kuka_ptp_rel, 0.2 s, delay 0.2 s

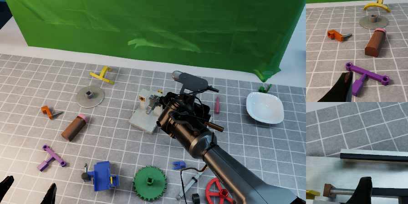R joints 37 122 -103 -42 52 78, 482 -54 111, 67 -19 -72, -28 -96 -1, 68. L joints 3 -1 1 -2 21 5, 179 302 122, 96 3 -29, 1 -100 -9, 100. Camera 93 -7 661, 57 9 -82, 16 -99 0

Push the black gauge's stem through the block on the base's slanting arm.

R: PTP_REL {A1 0.73, A2 -0.06, A3 0.11, A4 -0.43, A5 0.16, A6 1.12}
R: GRIP(26.1)
